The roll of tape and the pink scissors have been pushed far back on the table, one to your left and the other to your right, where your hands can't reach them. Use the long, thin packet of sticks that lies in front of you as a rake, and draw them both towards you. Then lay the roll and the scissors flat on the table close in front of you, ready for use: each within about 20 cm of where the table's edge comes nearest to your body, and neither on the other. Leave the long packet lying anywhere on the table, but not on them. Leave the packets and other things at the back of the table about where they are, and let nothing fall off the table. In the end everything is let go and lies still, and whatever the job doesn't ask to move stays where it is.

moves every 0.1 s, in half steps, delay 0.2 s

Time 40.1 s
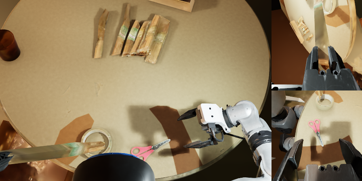C564 R540686306419557487486502599075e578641271 L437660284553563556449577462018e425644225

L500494497
hold
L498502496
L499502494
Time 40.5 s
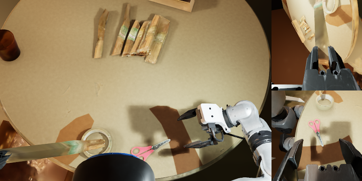C564 R540686306419557487486502599075e578641271 L437658284555561557451579462018e425642225

L499502494
L501502496
hold
hold
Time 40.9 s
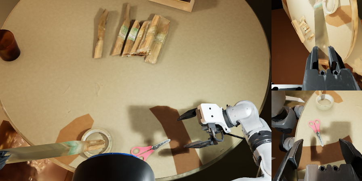C564 R540686306419557487486502599075e578641271 L437658283555561557452579461018e425642225

hold
L505518514494492491490
L512536528490484480490
L516552539486476472490
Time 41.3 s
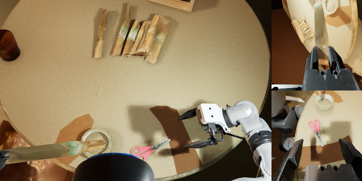C564 R540685306419557487486502599075e578641271 L437659284556560557454580460018e425643225

L518560543482474470490
L518560543481474469490
L518560543481476469490
L518558543481476469490
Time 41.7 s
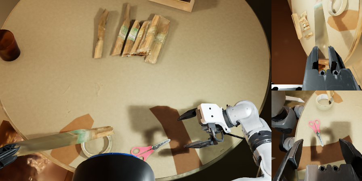C564 R540685306419557487486502599075e578641271 L440667291558554561477583449018e425649226

L520558544482476467490
L519556541480478466490
L519556541480478466490
L518554540479480468490
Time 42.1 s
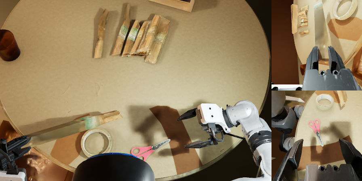C564 R540685306419557487486502599075e578641271 L443677299559548564503578438018e425654229

L516552539479480468490
L516548536477482466490e502534528
L517544535477482466490e506538526
L516540532475482467490
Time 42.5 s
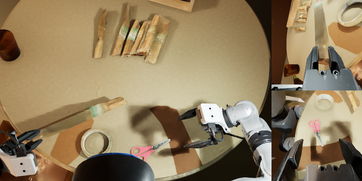C564 R540685306419557487486502599075e578641271 L445685305561544566524569432018e424658233

L517538527474484468490
L516528526474484468490
L516522526474486468490
L514516525474486468490
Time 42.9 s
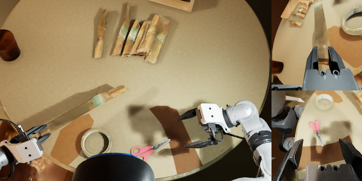C564 R540685306419557487486502599075e578641271 L448691311562541567545551427018e425663237

L514512525474488468490
L514512522472488467490
L514510522475488467490
L514516522475490467490
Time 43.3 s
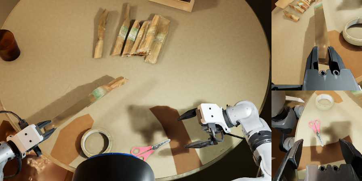C564 R540685306419557487486502599075e578641271 L450695315563540566560528425018e426666241

L514518522475490467490
L509528514484494478490
L507536507491498489490
L505540504497502500490
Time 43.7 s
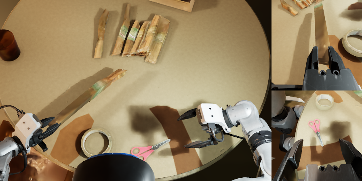C564 R540685306419557487486502599075e578641271 L452700319566537565570500429018e427670246

L504538505501504506490
L503538502501506508490
L505536504501506508490
L505520504501506508490
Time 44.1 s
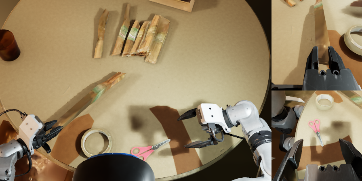C564 R540685306419557487486502599075e578641271 L452708319566538565571496430018e430673248

L505504504504506505490
L505496504504506505540
L505496504502504504540
L506494505503504502537
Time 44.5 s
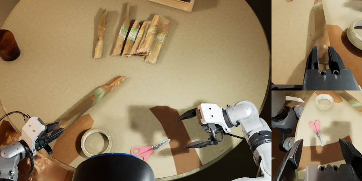C564 R540685306419557487486502599075e578641271 L452711319566539564571497430022e431675249

L505492506503504502517
L504494505503504502505
L503496502
hold
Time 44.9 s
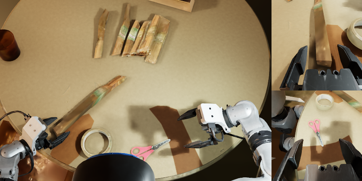C564 R540685306419557487486502599075e578641271 L452711319566540564570498429063e431675250

hold
hold
hold
L495476496500500500510
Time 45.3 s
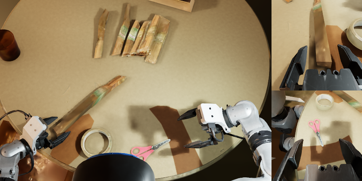C564 R540685306419557487486502599075e578641271 L453711319566540564570498428063e431674249

L490454490500500500510
L481426486501498498508
L478410486
L474400481
L472398480504496495500
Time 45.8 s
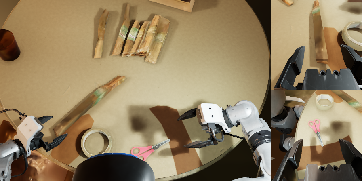C564 R540685306419557487486502599075e578641271 L450703316567542562569499427074e427669246

L473412483504496495500
L477424488505498496500
L484452498505498496500
L490474503e501502496
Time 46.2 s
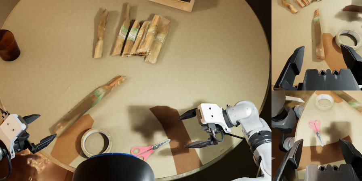C564 R540685306419557487486502599075e578641271 L445687311566541562569498428075e423660240

L492490504
L492496501
L492498501
L492498501
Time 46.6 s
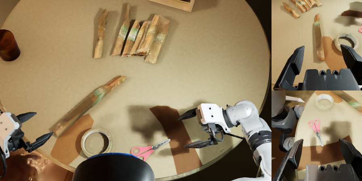C564 R540685306419557487486502599075e578641271 L445684312567539563569499427075e423659239

L494500501
L494500501
hold
hold
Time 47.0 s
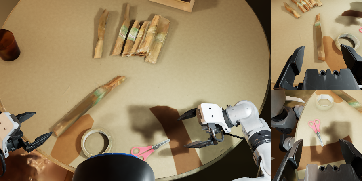C564 R540685306419557487486502599075e578641271 L444684312567539563569499428075e423659239

hold
hold
hold
hold
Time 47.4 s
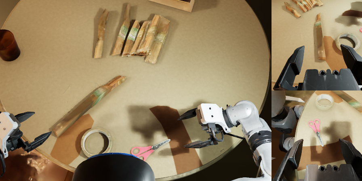C564 R540685306419557487486502599075e578641271 L444684312566539564570499428075e423659239

hold
hold
hold
hold
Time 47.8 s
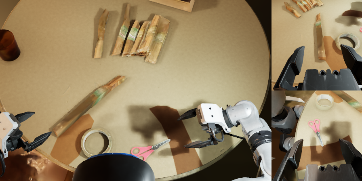C564 R540685306419557487486502599075e578641271 L444684312566539564570499428075e423659239

hold
hold
hold
hold
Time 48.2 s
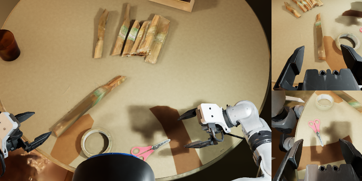C564 R540685306419557487486502599075e578641271 L444684312566539564570499428075e423659239

done
